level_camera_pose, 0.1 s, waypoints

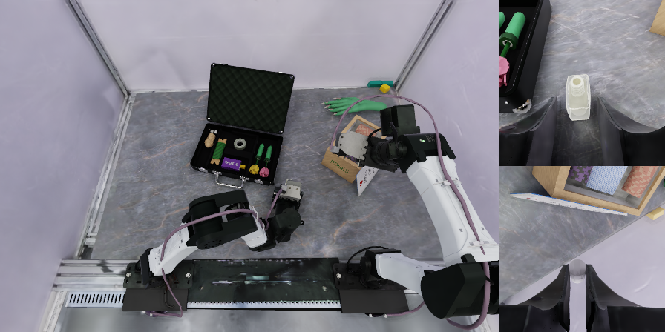R 345 657 391, 3 88 48, 26 -47 84, 14. L 105 838 391, 21 10 97, 98 2 -21, 38. Camera 859, -2 87 50, 100 3 0
R586664348503588548526453584014 L526709348521510597598502479038

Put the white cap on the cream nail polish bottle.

R586664348502588547526454585000 L526710347520511597598502480038
